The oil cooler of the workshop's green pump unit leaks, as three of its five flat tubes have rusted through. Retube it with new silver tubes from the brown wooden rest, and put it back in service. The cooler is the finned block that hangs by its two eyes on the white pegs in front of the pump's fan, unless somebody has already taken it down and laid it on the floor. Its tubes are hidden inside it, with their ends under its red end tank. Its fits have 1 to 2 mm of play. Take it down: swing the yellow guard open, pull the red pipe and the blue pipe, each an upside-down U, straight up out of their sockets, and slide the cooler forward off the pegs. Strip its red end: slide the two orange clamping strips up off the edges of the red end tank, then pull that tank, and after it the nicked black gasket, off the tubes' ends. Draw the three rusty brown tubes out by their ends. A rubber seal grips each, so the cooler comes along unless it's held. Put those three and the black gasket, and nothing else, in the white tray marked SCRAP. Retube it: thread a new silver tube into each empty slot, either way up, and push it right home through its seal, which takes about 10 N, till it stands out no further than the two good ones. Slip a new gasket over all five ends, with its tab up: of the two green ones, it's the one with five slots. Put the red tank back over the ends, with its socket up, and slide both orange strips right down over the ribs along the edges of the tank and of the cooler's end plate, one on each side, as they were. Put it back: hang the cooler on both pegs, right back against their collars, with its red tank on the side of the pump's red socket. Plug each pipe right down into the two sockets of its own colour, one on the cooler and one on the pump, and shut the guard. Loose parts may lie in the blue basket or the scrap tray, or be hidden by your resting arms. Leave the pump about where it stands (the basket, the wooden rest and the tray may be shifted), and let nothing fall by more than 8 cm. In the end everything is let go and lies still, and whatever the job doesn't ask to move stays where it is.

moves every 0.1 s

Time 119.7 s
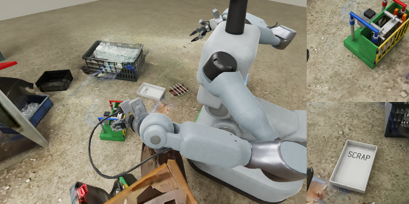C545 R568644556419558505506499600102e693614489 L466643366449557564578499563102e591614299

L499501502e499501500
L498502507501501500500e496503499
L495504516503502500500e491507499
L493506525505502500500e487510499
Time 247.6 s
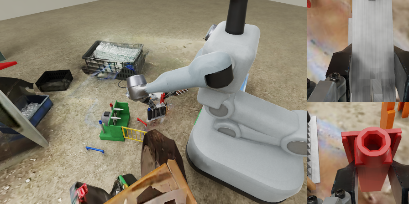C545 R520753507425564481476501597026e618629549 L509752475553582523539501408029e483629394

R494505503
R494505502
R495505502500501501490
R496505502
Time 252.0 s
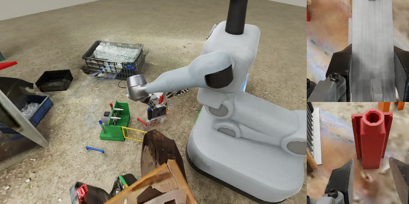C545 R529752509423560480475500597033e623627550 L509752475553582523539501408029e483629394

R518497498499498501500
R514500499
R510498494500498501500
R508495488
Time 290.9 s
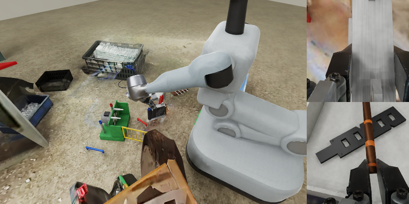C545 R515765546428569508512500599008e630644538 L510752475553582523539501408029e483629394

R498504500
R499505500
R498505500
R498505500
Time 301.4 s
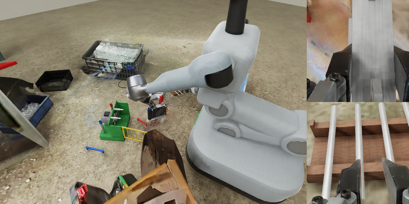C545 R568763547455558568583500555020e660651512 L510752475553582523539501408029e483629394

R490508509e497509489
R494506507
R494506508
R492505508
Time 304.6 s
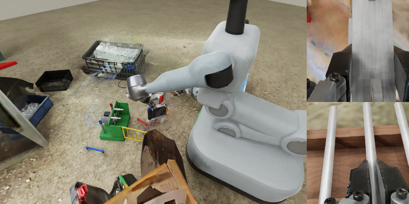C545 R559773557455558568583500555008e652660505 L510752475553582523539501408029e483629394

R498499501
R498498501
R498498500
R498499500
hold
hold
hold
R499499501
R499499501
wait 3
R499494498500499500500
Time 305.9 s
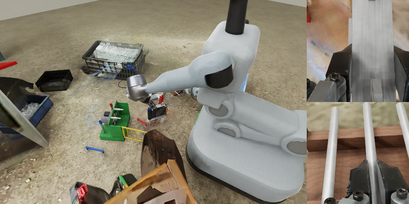C545 R559773557455558568583500555008e652660506 L510752475553582523539501408029e483629394

R499488496500497500500
R500486493500496500500
R500487491500496500500
R499490492
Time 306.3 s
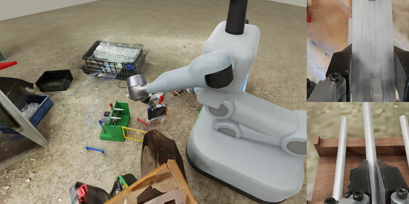C545 R558768556452558566581500559008e655657508 L510752475553582523539501408029e483629394

R499494490499495500500
R498497486499492500500
R500498484500491500500
R499498482500491500500
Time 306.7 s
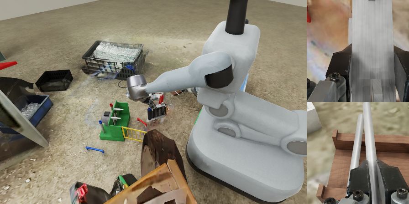C545 R557765551446558561575500566008e658654510 L510752475553582523539501408029e483629394

R500499488500494500500
R499499488500494500500
R498498486500492500500
R499498484499491500500
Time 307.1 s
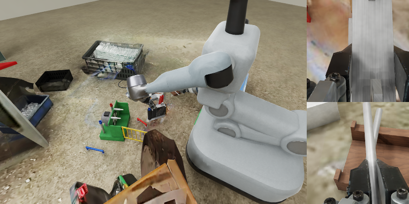C545 R556765545439558554567500574008e659651512 L510752475553582523539501408029e483629394

R499498484499491500500
R499499489500494500500
R499499488500494500500
R498499485500492500500
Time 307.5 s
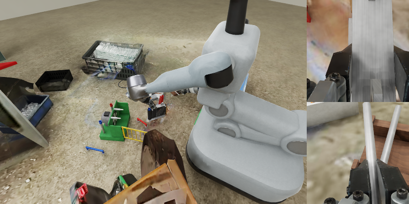C545 R555764540434558548559500581008e660649514 L510752475553582523539501408029e483629394

R499498484500491500500
R499498484500491500500
R500499489500494500500
R500499489499494500500
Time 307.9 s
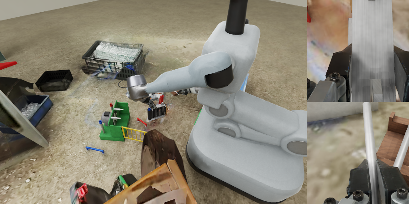C545 R555764536430558542551500586008e661647516 L510752475553582523539501408029e483629394

R499498485499492500500
R499498484500491500500
R498499483500491500500
R500499489500494500500
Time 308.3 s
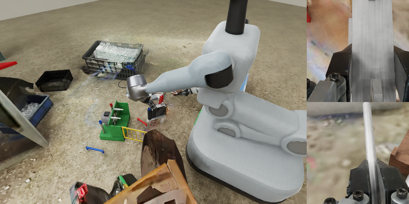C545 R554763530425558532539500592008e661645518 L510752475553582523539501408029e483629394

R499498490500494500500
R498498486500492500500
R497498484500491500500
R497498484499491500500
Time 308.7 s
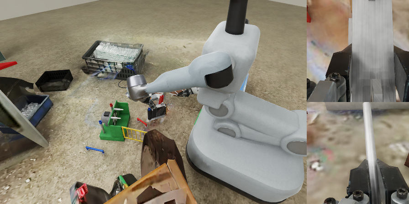C545 R553763524422558523529500596008e661643520 L510752475553582523539501408029e483629394

R498498490499494500500
R498498490500494500500
R497498486500492500500
R497498485500491500500
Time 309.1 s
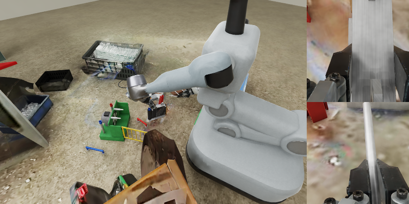C545 R552762519420558515519501598008e661642522 L510752475553582523539501408029e483629394

R498498485500491500500
R499498490500494500500
R498498490500494500500
R497498486500492500500
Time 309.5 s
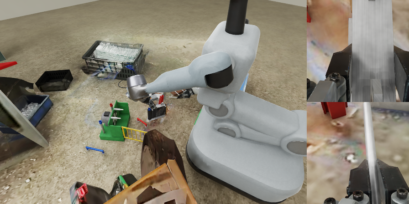C545 R552761514419558507509501600008e660641523 L510752475553582523539501408029e483629394

R497498485500491500500
R498498485500491500500
R498498490500495500500
R498498490500494500500
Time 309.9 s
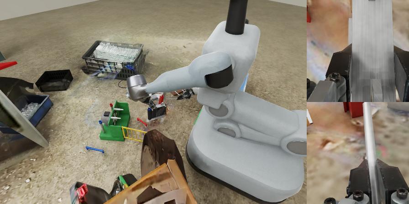C545 R551761509419558498499501600008e659640525 L510752475553582523539501408029e483629394

R498498486500492500500
R498498486500491500500
R498498484499491500500
R498498490500494500500
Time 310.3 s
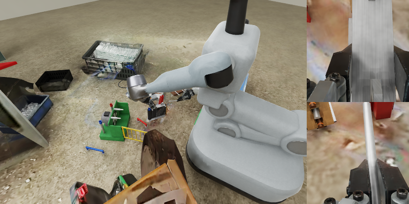C545 R550760503419558489487501599008e658639527 L510752475553582523539501408029e483629394

R498499491500494500500
R498498487500492500500
R498498487500492500500
R499499487500492500500
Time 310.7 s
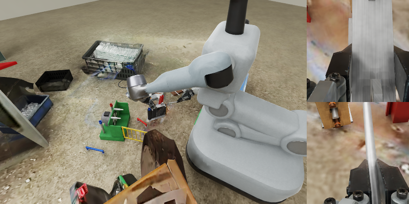C545 R550759499421558482478501598008e657639528 L510752475553582523539501408029e483629394

R498499489500494500500
R498499492500495500500
R498499491500495500500
R497499492500495500500
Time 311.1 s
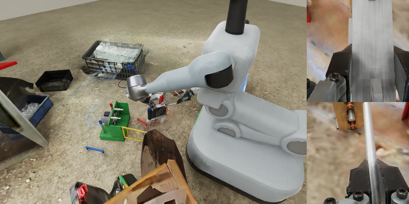C545 R549759495423558474469501595008e656639529 L510752475553582523539501408029e483629394

R497499492500496500500
R497499493500496500500
R497499492500496500500
R497499493500497500500
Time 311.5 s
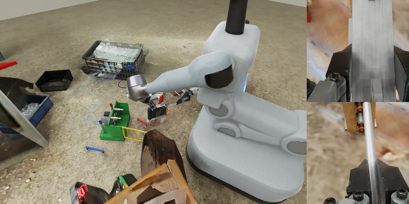C545 R548759492424558471464501593008e655640529 L510752475553582523539501408029e483629394

R498499494
R497499494
R495499495
R494499495500499501500
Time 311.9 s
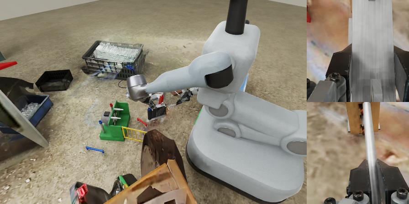C545 R547759491424558470464501593008e654640529 L510752475553582523539501408029e483629394

R494499496
R495500496
R496501497
R496501496
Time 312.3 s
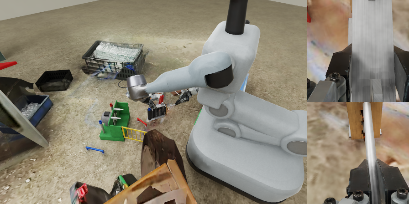C545 R545758490424558470463500593008e654641529 L510752475553582523539501408029e483629394

R495500497
R495500497e495501502
R496500497
R498500498
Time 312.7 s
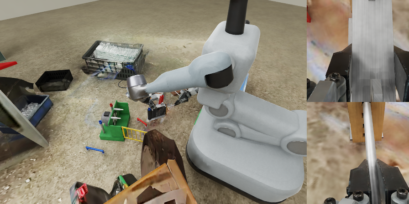C545 R543759489424558469463500593008e652642529 L510752475553582523539501408029e483629394

hold
hold
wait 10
R498500499500499500490
R497500499
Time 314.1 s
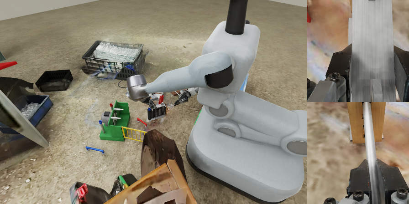C545 R543759489424558469462500593008e652642529 L510752475553582523539501408029e483629394

R496500499
R496500498
R495499498
R495499498
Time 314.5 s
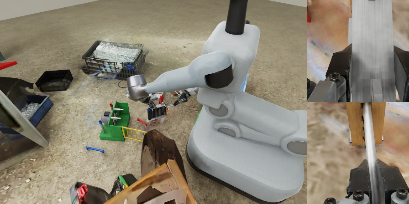C545 R541759489425558469462501593008e651643529 L510752475553582523539501408029e483629394

R495499497
R495499497
R497499499
R498499499
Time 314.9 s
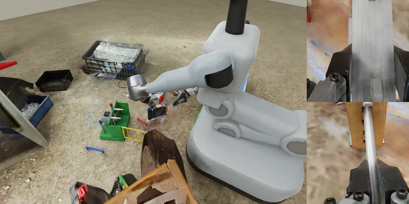C545 R540759488425558469462501593008e651644528 L510752475553582523539501408029e483629394

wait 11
R496499499500500500507
R493499498
R489499496
R487499495
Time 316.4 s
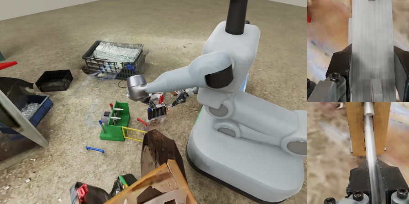C545 R538759487425558469462501592008e650645528 L510752475553582523539501408029e483629394

R487500495
R488500496
R487500496
R487500495
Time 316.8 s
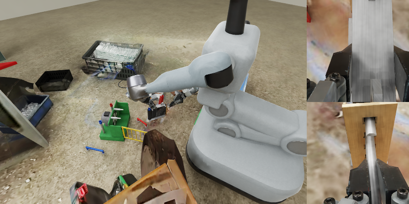C545 R532758485425558469462501593009e648647527 L510752475553582523539501408029e483629394

R487500495
R486500495
R486500495
R491500497500500500520
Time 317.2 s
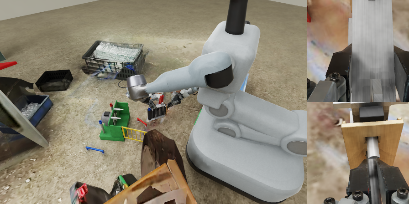C545 R527758482425558469462501592011e645650526 L509752475553582523539501408029e483629394

R497500499500500500520
R500501500500500499515
R500500501500500499505
R500500501
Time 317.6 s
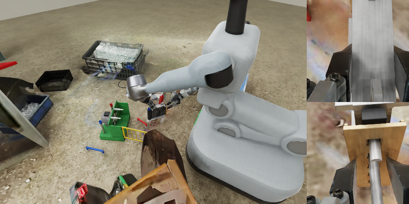C545 R526759482425558468461501592028e645650526 L509753475553582523539501408029e483629394

hold
hold
R505500504
R511501506
R515502507
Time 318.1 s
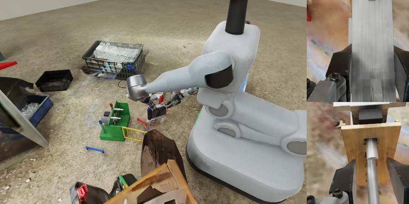C545 R528758483425557468461501592028e646649526 L509753475553582523539501408029e483629394

R517504506
R515503506
R514503505
R510503504
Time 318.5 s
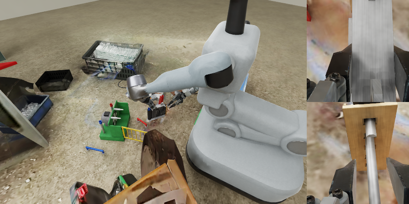C545 R532758485425558468461501592028e648647527 L509753475553582523539501408029e483629394

R510503504
R510503504
R512504505
R511503504e500495505
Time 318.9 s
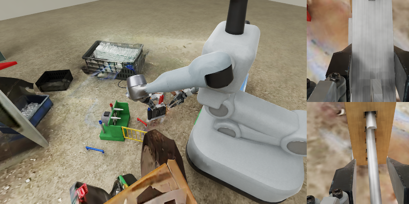C545 R534758485425557468461501592028e648646528 L509753475553582523539501408029e483629394

R511504505e500495505
R509504504
R507503504
R509504505
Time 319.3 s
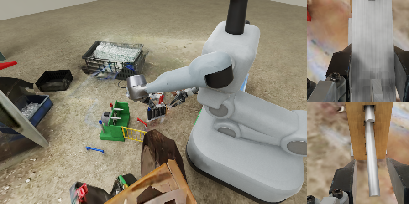C545 R536758486425557468461501592028e649645529 L509753475553582523539501408029e483629394

R510504504500501500500
R510504504
R509505503
R508504504
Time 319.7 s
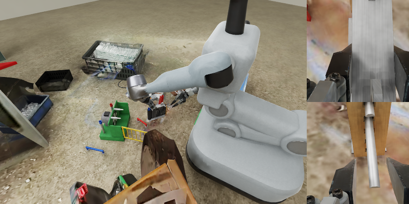C545 R538758487424556468462501592028e649644529 L509753475553582523539501408029e483629394

R509504504
R510504504500500500500
R510504504
R510505504
